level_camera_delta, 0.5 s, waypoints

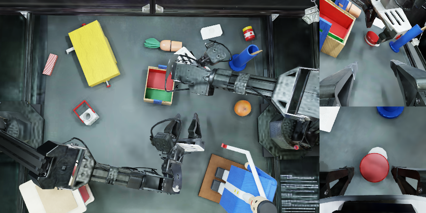R 160 798 212, 42 87 25, 50 1 -87, 64. L 114 760 51, 24 27 93, 78 -63 -1, 55. Camera 835, 4 99 11, 100 -4 0

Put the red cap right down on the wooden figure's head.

R511519504499499499501 L500500500500500500501
